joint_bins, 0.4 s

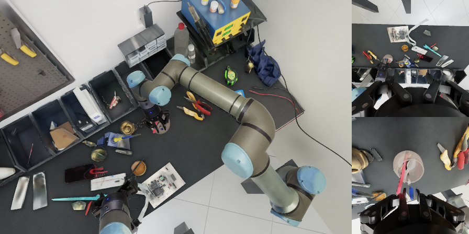R joints 111 -42 52 -69 -79 -143, 544 101 115, -54 0 -84, -26 -95 17, 32. L joints 72 -126 111 -104 -83 -16, 379 360 432, 48 -2 -87, -1 100 -2, 87. Camera 259 194 1305, 24 -15 -96, -53 -85 0

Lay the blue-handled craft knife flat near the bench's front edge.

128 128 127 129 128 128 0 128 128 128 128 128 128 253
